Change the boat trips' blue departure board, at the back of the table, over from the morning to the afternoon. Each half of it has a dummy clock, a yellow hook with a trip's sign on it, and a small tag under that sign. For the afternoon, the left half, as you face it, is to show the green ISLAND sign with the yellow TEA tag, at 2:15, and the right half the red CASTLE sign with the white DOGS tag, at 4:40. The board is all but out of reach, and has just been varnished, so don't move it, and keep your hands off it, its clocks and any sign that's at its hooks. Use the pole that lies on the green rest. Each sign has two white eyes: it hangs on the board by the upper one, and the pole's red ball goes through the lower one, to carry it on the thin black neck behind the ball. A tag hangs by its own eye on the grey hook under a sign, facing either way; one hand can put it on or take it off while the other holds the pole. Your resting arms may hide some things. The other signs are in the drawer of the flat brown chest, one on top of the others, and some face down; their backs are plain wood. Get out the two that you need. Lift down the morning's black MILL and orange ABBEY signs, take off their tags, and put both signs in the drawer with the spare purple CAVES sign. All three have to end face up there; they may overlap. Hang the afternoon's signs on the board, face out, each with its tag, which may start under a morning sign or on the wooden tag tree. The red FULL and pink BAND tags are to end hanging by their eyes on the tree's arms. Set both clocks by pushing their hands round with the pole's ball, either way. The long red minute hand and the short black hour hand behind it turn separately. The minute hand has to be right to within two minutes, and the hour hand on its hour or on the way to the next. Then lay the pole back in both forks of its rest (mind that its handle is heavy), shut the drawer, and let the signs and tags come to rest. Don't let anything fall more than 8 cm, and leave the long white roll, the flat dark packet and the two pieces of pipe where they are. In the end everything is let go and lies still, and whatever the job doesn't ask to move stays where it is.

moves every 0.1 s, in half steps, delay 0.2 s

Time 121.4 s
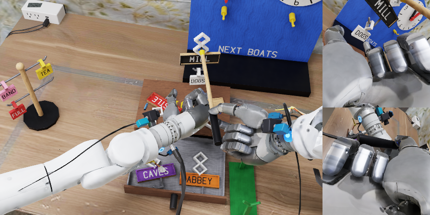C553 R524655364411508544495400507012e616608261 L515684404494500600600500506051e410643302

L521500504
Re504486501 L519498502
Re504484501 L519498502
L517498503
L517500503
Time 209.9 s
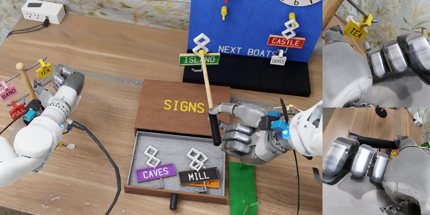C553 R524655364412511546494401511012e617586267 L421681415431500573573501569052e381622292

L494494509
L499494504
L501494504
L501494504
L501494504
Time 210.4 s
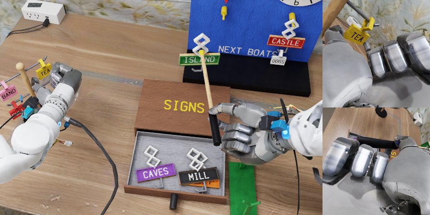C553 R524655364412511546494401511012e617586267 L420680416431500573573500569052e381622293

L500496502
hold
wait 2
L500500500500500500480
L500500500500500500480
L500500500500500500494
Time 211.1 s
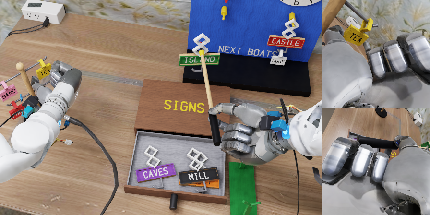C553 R524655364412511546494401511012e617586267 L420680416431500573573500569040e381622293

hold
hold
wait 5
L502492502500500500464
L503486504500500500464
L508486511500500500464
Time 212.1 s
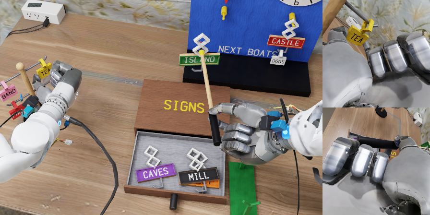C553 R524655364412511546494401511012e617586267 L421679416431500573573500569039e382622293

L512492516
L518494517
L518496517
L518496519
L521498520
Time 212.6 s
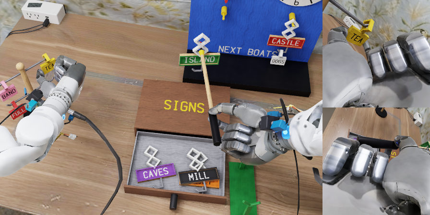C553 R524655364412511546494401511012e617586267 L424677420431500573573500569039e384623295

L541500500
L559500478500504500490
L565504468500506500490
L564508472500510500490
L571512477498516500490
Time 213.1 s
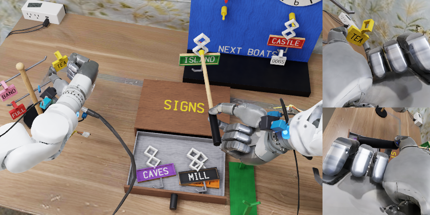C553 R524655364412511546494401511012e617586267 L435676418433499574574499567039e386625297

L570514481498518500490
L570512483498518500490
L572510485500518500490
L572508485500518500490
L572508485498518500490
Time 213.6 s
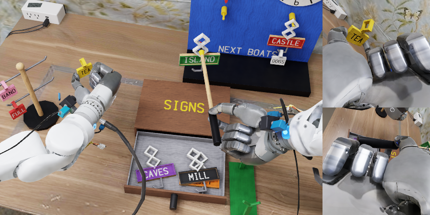C553 R524655364412511546494401511012e617586267 L451678414444500583583500556039e388627298

L574506484500518500490
L573506487500516500490e517520505
L572510485500518500490
L570510485500518500490
L569512486498516500490
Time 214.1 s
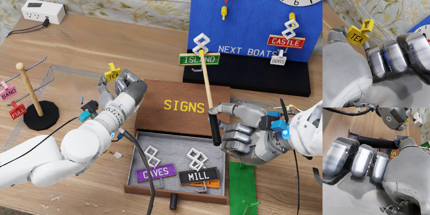C553 R524655364412511546494401511012e617586267 L469678411458499591591499542039e392630300

L570510485498518500490
L573506487500518502490
L569508488500516502490
L573508487500518500490
L571508487500518500490
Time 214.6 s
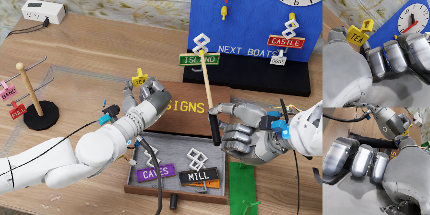C553 R524655364412511546494401511012e617586267 L487680408472500596596500528039e397633302

L569508488500516500490
L569506488500516500490
L565506488500516500490
L553504491500514500490
L542504493500510500490
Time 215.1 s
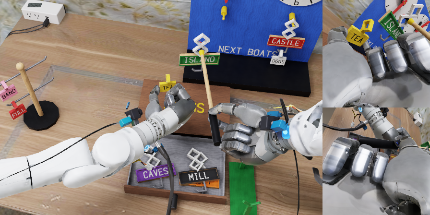C553 R524655364412511546494401511012e617586267 L504681405487500599599500513039e402635305

L525504495500506500490
L518504507
L512504516500504502490
L510502518
L508500517
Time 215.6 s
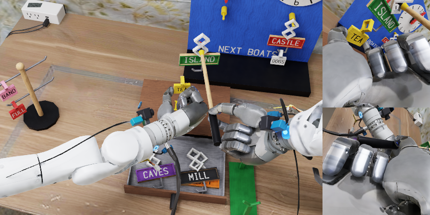C553 R524655364412511546494401511012e617586267 L511682406493500600600500507039e407636307

L509502512
L509502512
L509502512500502500490
L506500511
L503500505
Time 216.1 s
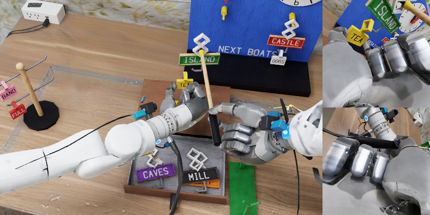C553 R524655364412511546494401511012e617586267 L512682409494500600600500506039e409636308

hold
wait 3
L504500518
L507500533
L506496527
L511496512
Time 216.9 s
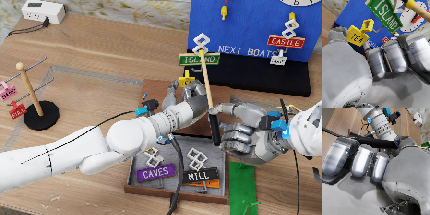C553 R524655364412511546494401511012e617586267 L513683412495500600600501505039e411636309

L517500503
L520504500
L518506500
L516506501
L515504501
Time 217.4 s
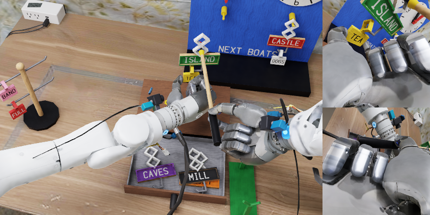C553 R524655364412511546494401511012e617586267 L517682414494500600600500506039e415637311

L513504501
L510510500
L508514498
L506512499
L504508497
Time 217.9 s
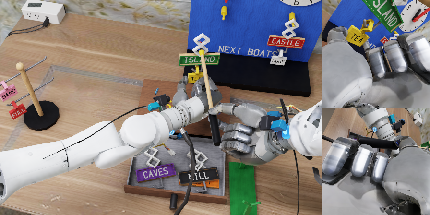C553 R524655364412511546494401511012e617586267 L520684414494500600600500506039e418637312

L502506498
L502504498
L501504496
L501504496
L500504498
L500504498
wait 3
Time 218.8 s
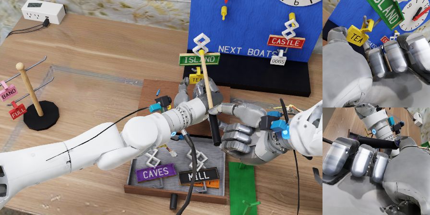C553 R524655364412511546494401511012e617586267 L521684414494500600600500506039e419638311

hold
L500500500500498500516
L500500500500498500516
L502500500500500500513
hold
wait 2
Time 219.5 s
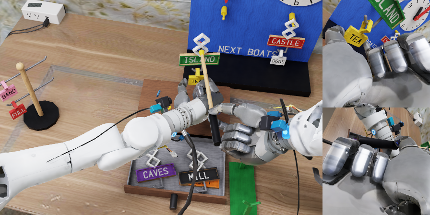C553 R524655364412511546494401511012e617586267 L521685414494500600600500506049e418638311

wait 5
L500500480
L502500461
L491502438
L477502429
L480504455
R501500506 L463500481
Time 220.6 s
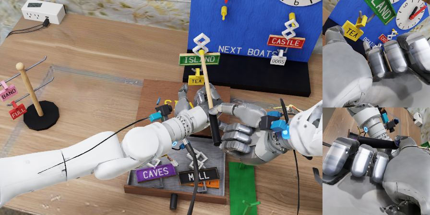C553 R524655364412511546494401511012e616586267 L519683404493499600600500507049e413638309

R500500510 L438488497
R499498515 L425486501
R504510530499506504491 L424484499
R511524545498510509491 L426484497
R516534546498512509491 L426484499
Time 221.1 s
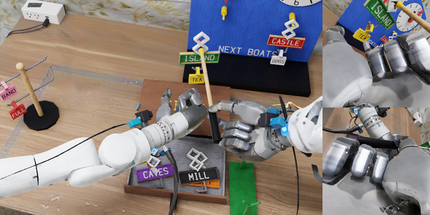C553 R524655368412510547495401511012e615586269 L506681402494500600600500506049e401634305

R516534548497512507491 L426484499
R514534548498512509491 L426484499
R512532549498512509491 L426484499
R515536552498514509491 L455490499
R514534556498514509491 L484498499
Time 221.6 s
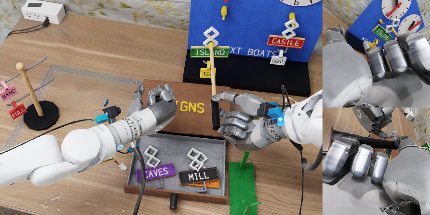C553 R528663380417504556504401513012e612590275 L489676402494500600600500506049e390627300

R513528542497510507491
R510520537499506504491e487530515
R507514535498504502491e486530513
R507510533500504502491
R503506524
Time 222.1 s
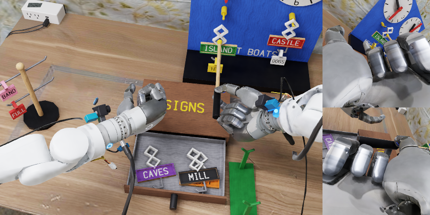C553 R531669391422501562509401514012e608595281 L487676402494500600600501506049e388625299

R502504518
R502502518
R504500518
R503500516
R501502514498502502491
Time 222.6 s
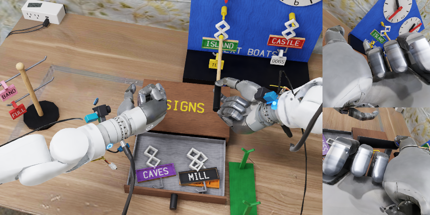C553 R532669397422501563510401513012e605598284 L487676401494500600600500506049e388625299

R501502514e493518504
R500502510e494518501
R501500506
hold
hold
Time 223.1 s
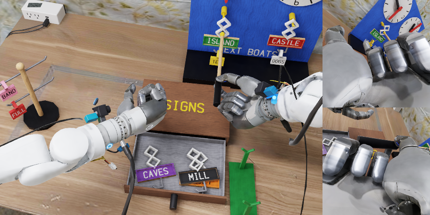C553 R532669399423500564511402513011e604599286 L487676401494500600600500506049e388625299

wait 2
R500502508
R499502516
R500502520
R503500522
R503504522
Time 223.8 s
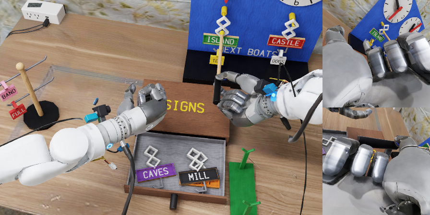C553 R532670402423500563511402514011e602600287 L487676401494500600600500506049e388625299

R502504520e486518509
R502508520e486520509
R503508522
R502506520
R503504516
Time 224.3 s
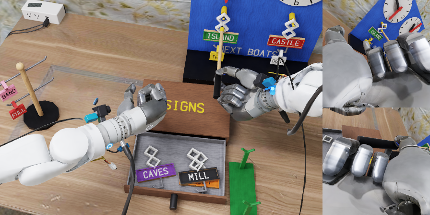C553 R533671407423500563511402514011e598602290 L487676401494500600600500506049e388625299

R502508508
R501512504
R500512500
R500514500
R500516500
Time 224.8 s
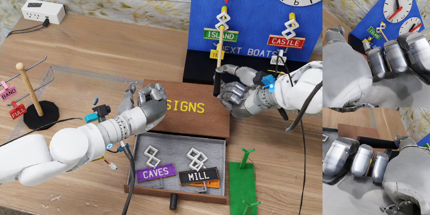C553 R533673409423500564511402513011e596604292 L487676401494500600600500506049e388625299

R500514498e497518496
R500508498e499514496
hold
hold
hold
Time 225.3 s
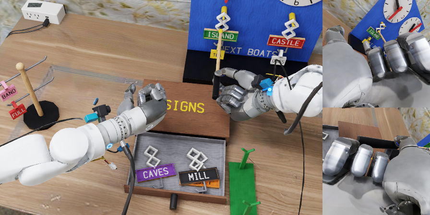C553 R533675409423500563511402514011e595606292 L487676401494500600600500506049e388625299

hold
hold
hold
R501500496
R502500491
R499500484
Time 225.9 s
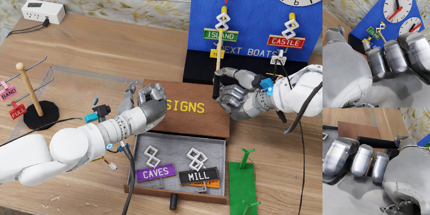C553 R533675409423500563511402513011e596606291 L487676401494500600600500506050e388625299

R497500476
R494500473
R495500475
R497502484
R497502486
